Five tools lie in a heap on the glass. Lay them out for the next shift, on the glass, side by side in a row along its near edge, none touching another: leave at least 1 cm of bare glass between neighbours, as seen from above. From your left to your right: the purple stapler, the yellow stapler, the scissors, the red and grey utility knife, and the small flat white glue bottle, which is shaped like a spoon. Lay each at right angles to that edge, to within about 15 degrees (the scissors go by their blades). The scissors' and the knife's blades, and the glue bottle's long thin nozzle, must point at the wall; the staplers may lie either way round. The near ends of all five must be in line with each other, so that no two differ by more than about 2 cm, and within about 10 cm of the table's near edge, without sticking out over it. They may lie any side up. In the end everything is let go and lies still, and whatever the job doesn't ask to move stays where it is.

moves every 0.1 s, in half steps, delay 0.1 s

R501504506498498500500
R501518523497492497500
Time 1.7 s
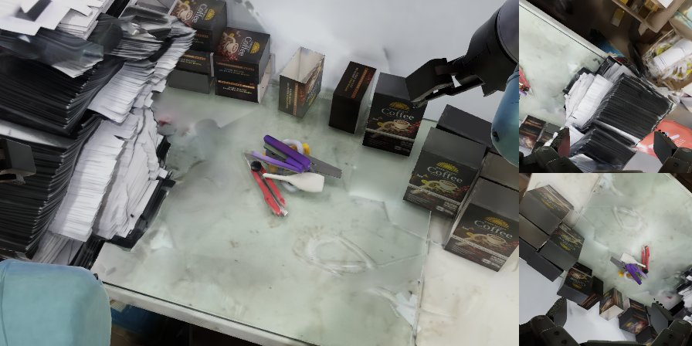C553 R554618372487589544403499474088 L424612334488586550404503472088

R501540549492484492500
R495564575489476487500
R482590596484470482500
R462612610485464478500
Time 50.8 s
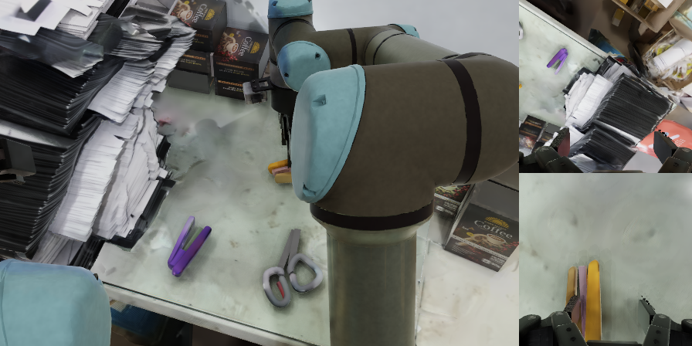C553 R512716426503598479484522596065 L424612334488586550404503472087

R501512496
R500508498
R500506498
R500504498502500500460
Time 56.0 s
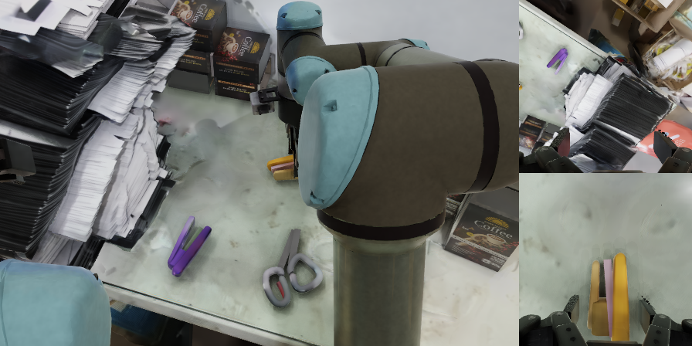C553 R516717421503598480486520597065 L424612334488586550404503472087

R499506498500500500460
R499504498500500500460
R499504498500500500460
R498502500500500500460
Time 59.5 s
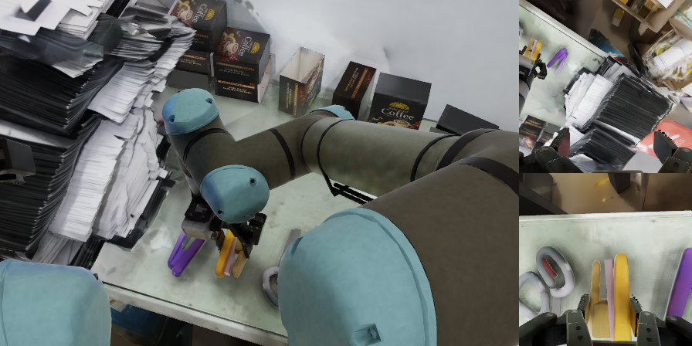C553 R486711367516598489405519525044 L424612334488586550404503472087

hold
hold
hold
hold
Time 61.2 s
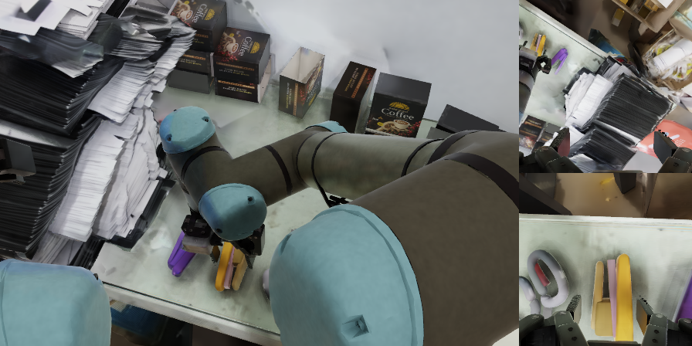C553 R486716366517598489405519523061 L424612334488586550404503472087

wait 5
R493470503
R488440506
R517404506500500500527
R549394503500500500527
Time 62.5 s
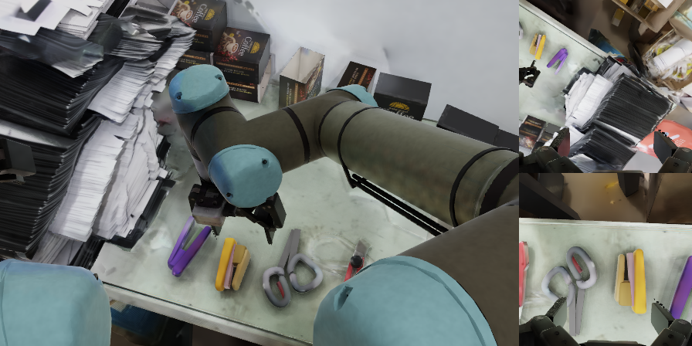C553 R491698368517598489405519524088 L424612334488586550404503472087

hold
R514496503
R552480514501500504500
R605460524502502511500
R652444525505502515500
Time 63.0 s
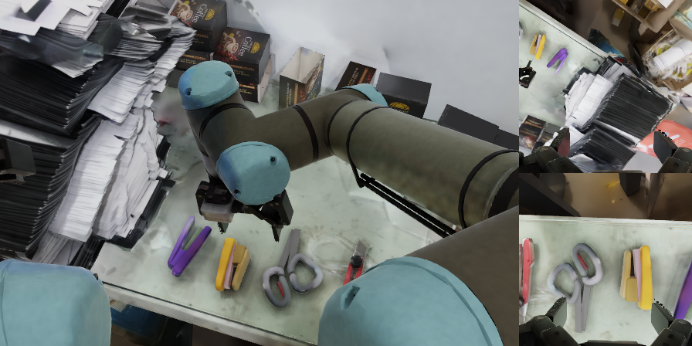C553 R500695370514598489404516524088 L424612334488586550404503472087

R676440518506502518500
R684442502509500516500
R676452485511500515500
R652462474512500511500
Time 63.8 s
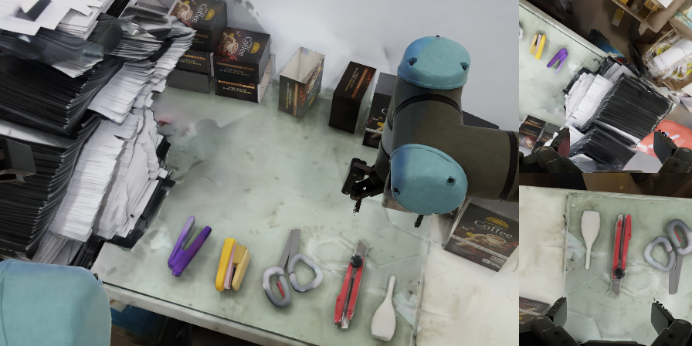C553 R548681368500600500403500525088 L424612334488586550404503472087

hold
hold
hold
hold
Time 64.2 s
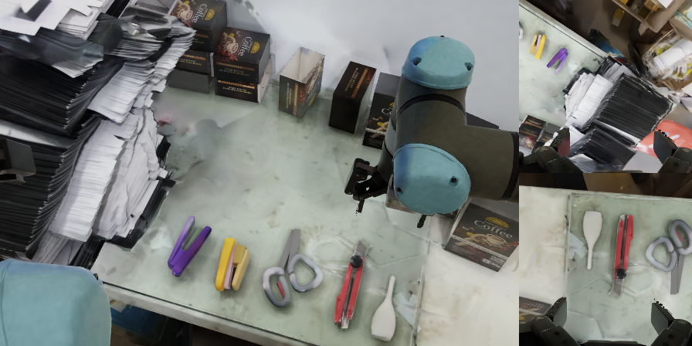C553 R548681368500600500403500525088 L424612334488586550404503472087

hold
hold
hold
hold
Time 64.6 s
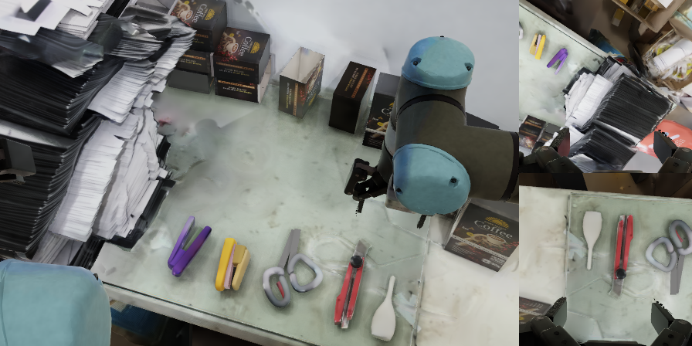C553 R548681368500600500403500525088 L424612334488586550404503472087

hold
hold
hold
hold
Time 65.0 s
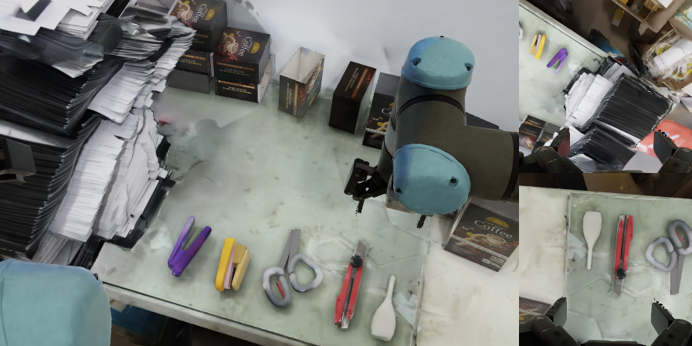C553 R548681368500600500403500525088 L424612334488586550404503472087

done
